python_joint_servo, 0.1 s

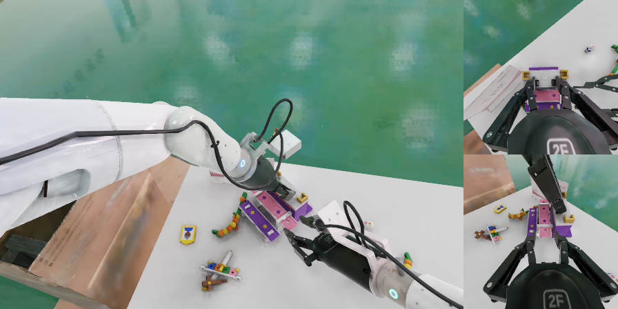R joints 58 -67 -60 61 -87 -24 34, 530 49 83, 49 66 -57, 79 -61 -3, 47. L joints -103 74 122 -43 58 32 -68, 619 94 108, 41 -31 -86, -60 -80 0, 50. Camera 226 41 719, 59 27 -76, 29 -95 -12
right.servo_j([1.017, -1.177, -1.046, 1.068, -1.518, -0.414, 0.593])
right.gripper.move(0.047)
left.servo_j([-1.799, 1.292, 2.123, -0.747, 1.006, 0.551, -1.185])
left.gripper.move(0.050)

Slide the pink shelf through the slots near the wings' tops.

right.servo_j([0.981, -1.013, -1.101, 1.310, -1.727, -0.329, 0.895])
right.gripper.move(0.056)
left.servo_j([-1.805, 1.293, 2.135, -0.761, 1.012, 0.543, -1.204])
left.gripper.move(0.034)
